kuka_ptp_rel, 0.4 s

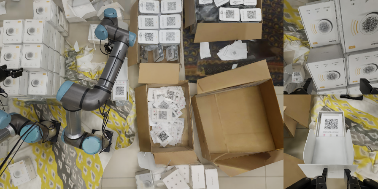R joints 80 -51 58 -67 -101 -18, 617 -229 188, -52 -10 -85, -19 98 0, 35. L joints 72 -126 111 -103 -81 -15, 375 263 441, 49 1 -87, 1 100 2, 88. Camera 250 -476 1529, 10 2 -100, 18 -98 0

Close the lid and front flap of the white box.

R: PTP_REL {A1 -0.83, A2 -4.63, A3 5.21, A4 -3.02, A5 0.43, A6 -1.25}
R: GRIP(35.1)
